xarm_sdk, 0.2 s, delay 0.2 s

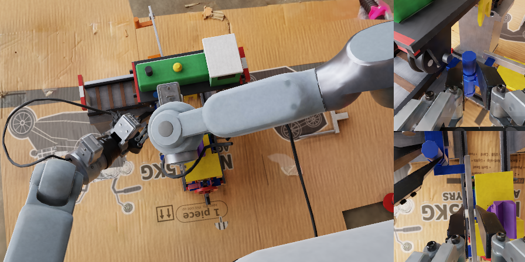R 394 49 165, 22 -1 -98, -5 -100 0, 13. L 453 83 171, 48 -75 -45, -85 -52 -4, 15. Camera 110 65 1206, 26 -6 -96, -22 -98 0
right.set_servo_cartesian([394.3, 48.8, 165.3, 179.9, -12.6, -2.9])
right.set_gripper_position(109)
left.set_servo_cartesian([453.1, 82.8, 171.0, -175.5, -62.9, -62.7])
left.set_gripper_position(122)

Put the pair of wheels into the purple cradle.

right.set_servo_cartesian([394.2, 48.8, 165.3, 180.0, -12.6, -2.9])
right.set_gripper_position(111)
left.set_servo_cartesian([452.6, 84.4, 170.5, -175.4, -62.8, -62.8])
left.set_gripper_position(240)
